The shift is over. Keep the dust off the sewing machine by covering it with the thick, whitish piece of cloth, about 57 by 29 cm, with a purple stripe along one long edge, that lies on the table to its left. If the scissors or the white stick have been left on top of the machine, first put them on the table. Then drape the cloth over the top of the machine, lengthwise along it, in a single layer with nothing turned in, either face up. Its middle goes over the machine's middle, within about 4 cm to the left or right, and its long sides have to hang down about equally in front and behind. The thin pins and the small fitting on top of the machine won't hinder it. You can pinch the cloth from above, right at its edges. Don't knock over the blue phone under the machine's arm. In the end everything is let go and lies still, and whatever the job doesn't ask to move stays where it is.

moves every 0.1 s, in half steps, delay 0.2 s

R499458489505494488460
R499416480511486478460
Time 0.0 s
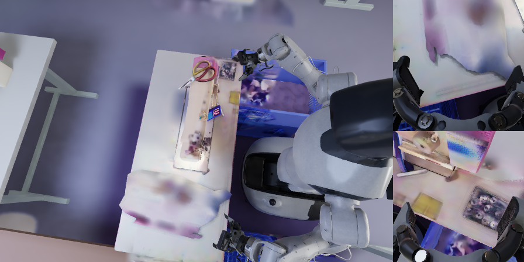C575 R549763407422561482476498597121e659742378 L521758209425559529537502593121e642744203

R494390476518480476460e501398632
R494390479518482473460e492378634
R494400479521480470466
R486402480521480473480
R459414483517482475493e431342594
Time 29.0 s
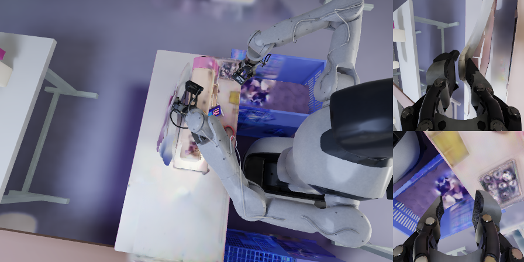C575 R562763397488599488426499567043e639665413 L476718344450563559575566493009e547695240

L567478500
L554490499501504496491
L544496499501504493491
L535500499499504492491
L530504499500504494491
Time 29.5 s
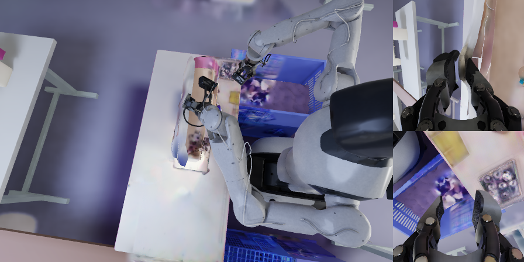C575 R562763397488599488426499567043e639665413 L489712343451563560576565493009e547697237

L526504501500504497491e504516501
L521504503500504497491e503514503
L519502503501504496491
L517500502
L516500500500504497491
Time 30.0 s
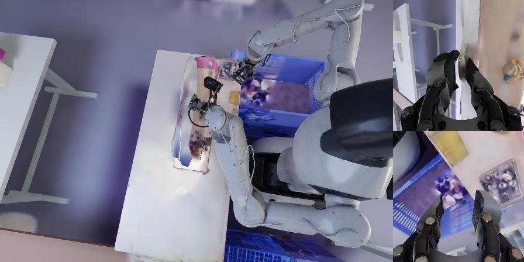C575 R562763397488599488426499567043e639665413 L495713343455566561578562491009e547699236

L516502500
L516502500500502497491
L511502502
L506500502
hold
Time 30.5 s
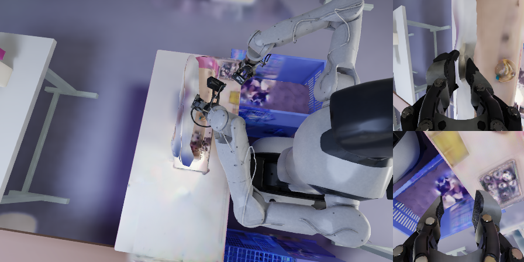C575 R562763397488599488426499567043e639665413 L498713343457567561579560489009e547700236

hold
hold
hold
hold
hold
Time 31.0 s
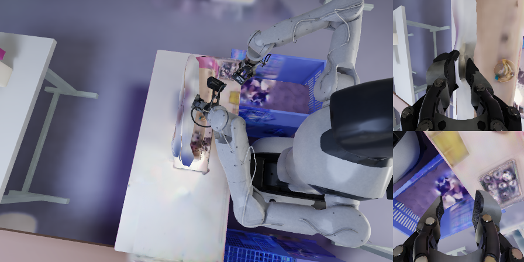C575 R562763397488599488426499567043e639665413 L498713343458567561579560489009e547700236

hold
hold
L528512498498504490491
L555526498496508480491
L566530497494508479491
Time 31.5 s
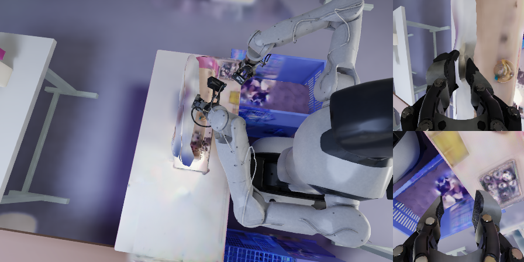C575 R562763397488599488426499567043e639665413 L500713343459568561580559489009e547700236

L542520497498504487491
L543522500498506487491
L556532496496508480491e498498487
L566536497494508479491e496494486
L537522495494504489491
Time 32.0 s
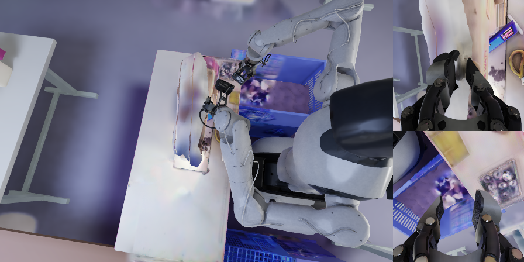C575 R562763397488599488426499567043e639665413 L516721343477575561589542481009e548703235

L537526495495504488491
L552536495496504480491
L561542495494506479491e498498485
L555548492494506479491e495492482
L542550489495506482491
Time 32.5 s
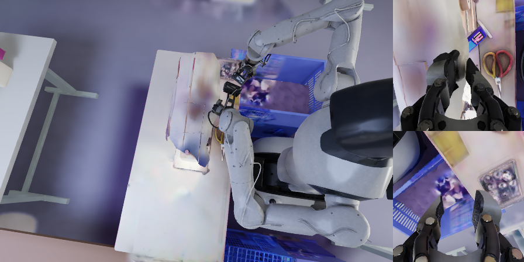C575 R562763397488599488426499567043e639665413 L527727342490580559593529476009e548704234

L524538491496502489491
L507538495497500492491
L498542496497500492491e497496495
L495544496497500492491e497494495
L488534495497500495491
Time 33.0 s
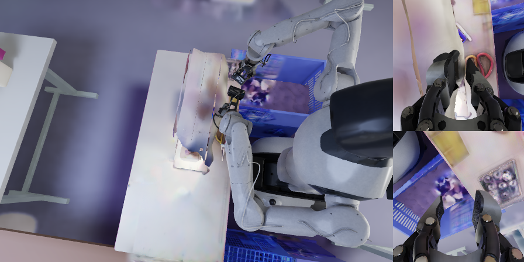C575 R562763397488599488426499567043e639665413 L535736342502581558595517472009e548705231

L484528497497500495491
L486526498
L489522498
L490520496497500497491
L490518496
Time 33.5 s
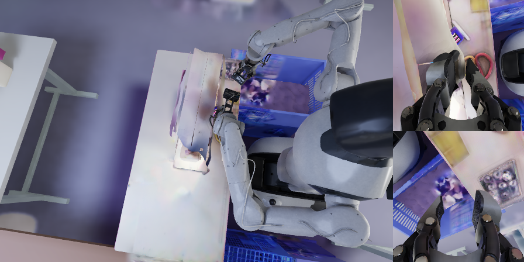C575 R562763397488599488426499567043e639665413 L533743342506582557595513472009e548705232

L490518496497498497491
L490518496
L490518496497498497491
L491516495
L494512495
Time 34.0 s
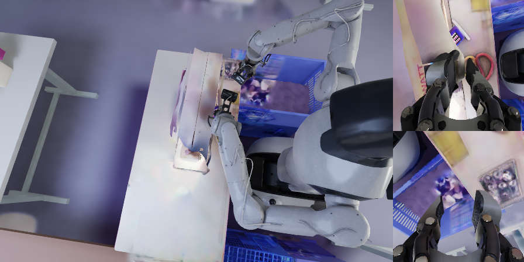C575 R562763397488599488426499567043e639665413 L532745342508582557595511471009e548705233

L494512495
L494512495
L494512495
L495512493
L495508493
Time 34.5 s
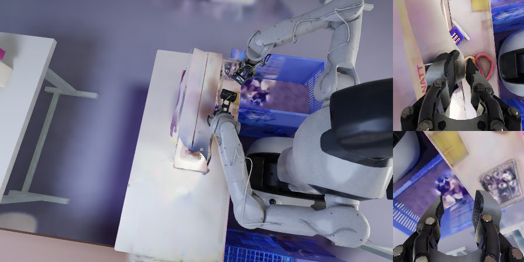C575 R562763397488599488426499567043e639665413 L532745342508582557595510472009e548705233

L495508493
L494508495
L494506495
L495506496
L495504496
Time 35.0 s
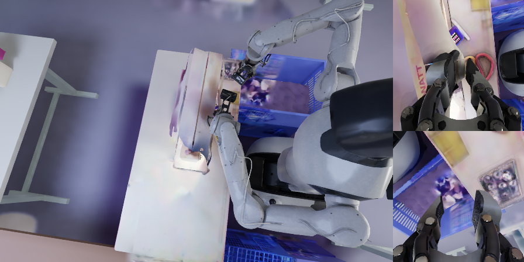C575 R562763397488599488426499567043e639665413 L532746342509582556595510472009e548705233

L495502496
L495502496
L495502496
L495502496
L495502496
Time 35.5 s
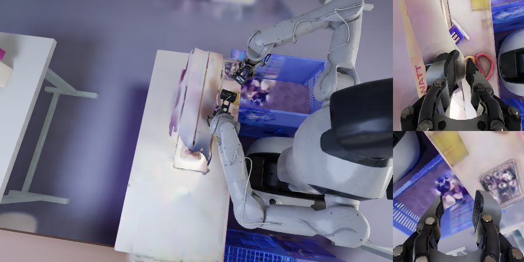C575 R562763397488599488426499567043e639665413 L532746342509582556595509472009e548705233

L497502497
L497500497
L496500499
L496500499
hold
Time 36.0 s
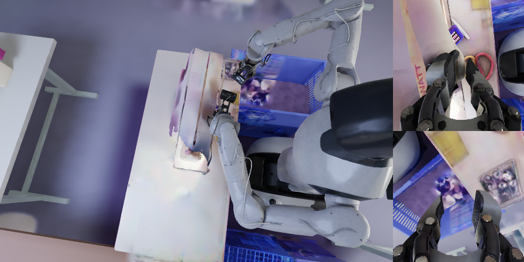C575 R562763397488599488426499567043e639665413 L532746342509582556595509472009e548705233

hold
hold
hold
hold
L510478498502500504491
L522456496502500507491
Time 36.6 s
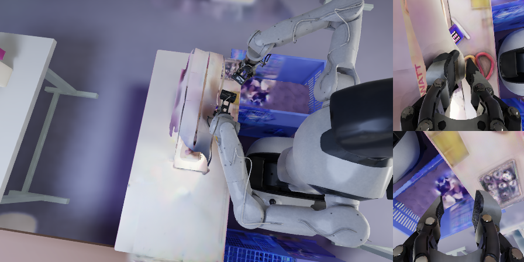C575 R562763397488599488426499567043e639665413 L532747342508582556595509472009e548705232

L523440499503502508491
L519432503505502507491
L502452501
L490472496504498501491
L484490494e492476488
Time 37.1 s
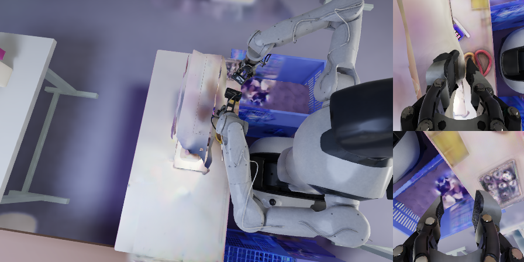C575 R562763397488599488426499567043e639665413 L534737340504583556595514473009e547702230

L484494497e492474491
L492508501500502500491
L500518503500502497491
L505520504
L508510507
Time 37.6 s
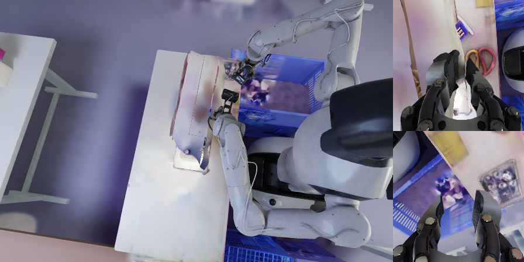C575 R562763397488599488426499567043e639665413 L530738338503583556595514473009e546699228

L506508508501500496491
L503508508
L503508508502502494491
L505506507
L502506507
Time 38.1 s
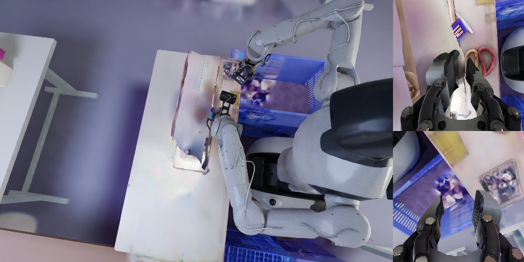C575 R562763397488599488426499567043e639665413 L530742338505583555596512473009e547701229

L502508507501500496491
L503506505
L505502504
L505500504
L505500504
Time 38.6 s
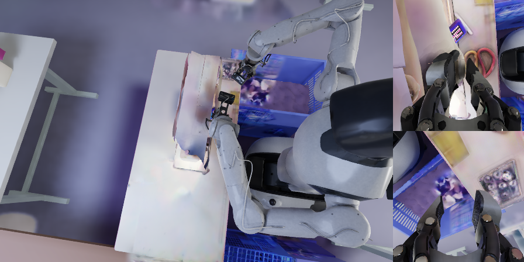C575 R562763397488599488426499567043e639665413 L529744339507583556596510474009e547702230

L505500504
L505500504
L505500504
L505500504
L505500504
L505500504
L505500504
L505500504
L505500504
L505500504
L505500504501502498536
L506500502501502498536
L507492504501500498528
L504484501502500501509
L508466491
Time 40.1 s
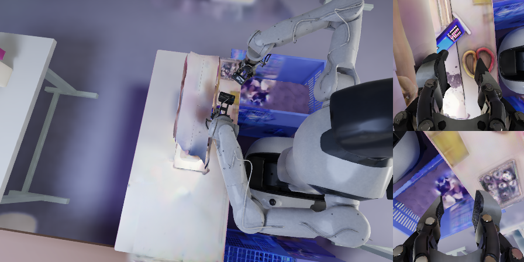C575 R562763397488599488426499567043e639665413 L530745339508583555596509473039e547702229

L515450483502498501500
L523442467499490502500
L532444454497486500500
L535458445494484500500
L532472440493480502500e496464444
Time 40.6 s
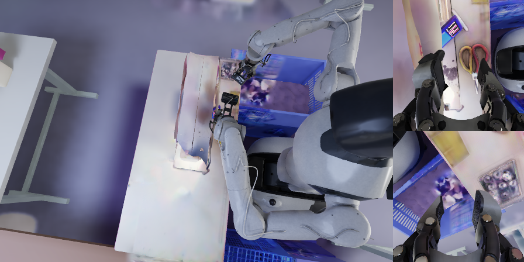C575 R562763397488599488426499567043e639665413 L533736333504584554597509479044e546699224

L525482456496486502500e496458454
L522484453495486503500
L526486449494482500500
L528486453494484500500
L517490475497492500500e500458476
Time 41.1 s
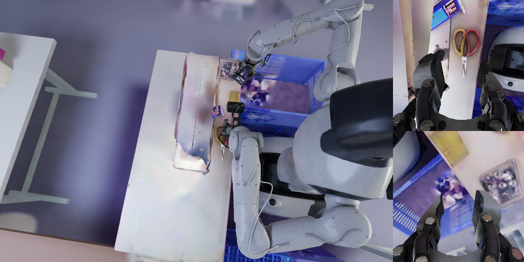C575 R562763397488599488426499567043e639665413 L539731319494587549600508497044e546692213

L516490482497496500500e499450477
L510492474496492502500
L514492478497492500500
L514494481497494500500
L512494486e503462484
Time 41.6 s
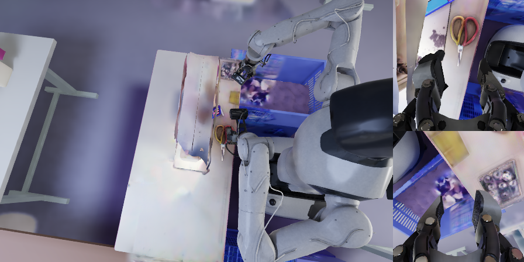C575 R562763397488599488426499567043e639665413 L542729311489589545599508508044e546685206

L511494491500498500500e503456484
L506494487
L509494489499498502500
L509496489499496502500
L511496491e504472493
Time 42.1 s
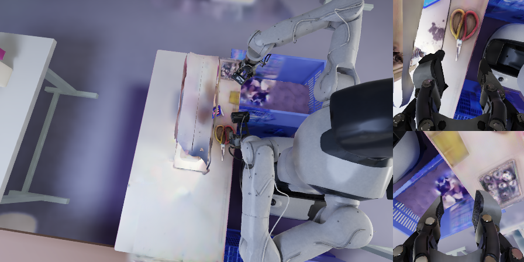C575 R562763397488599488426499567043e639665413 L543728307486590542599509513044e547679203

L508498497e502474494
L503496500
L504498501
L506498502
L506498502
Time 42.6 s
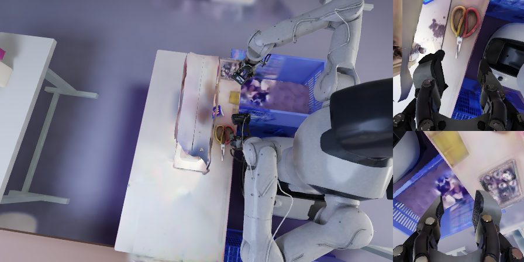C575 R562763397488599488426499567043e639665413 L544728306485590542599509514044e547676202

L504498501
hold
hold
hold
hold
hold
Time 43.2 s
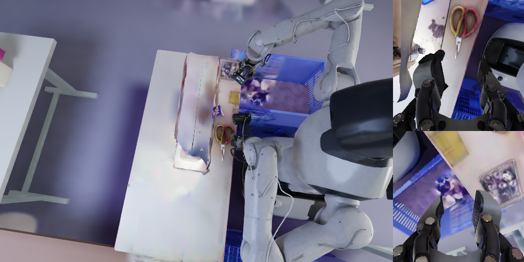C575 R562763397488599488426499567043e639665413 L545728306486590542599509513044e547676202

hold
hold
hold
hold
hold
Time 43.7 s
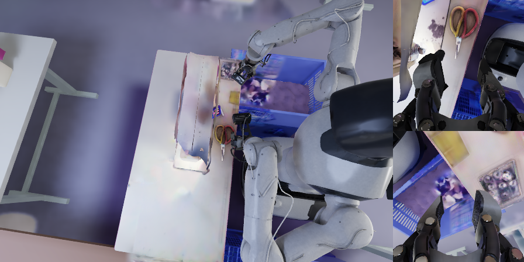C575 R562763397488599488426499567043e639665413 L545728306486590542599509513044e547676202

hold
hold
hold
hold
hold
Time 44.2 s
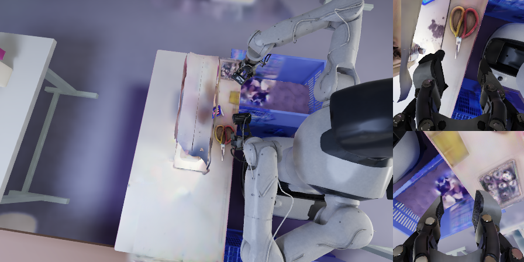C575 R562763397488599488426499567043e639665413 L545728306486590542599509513044e547676202

done
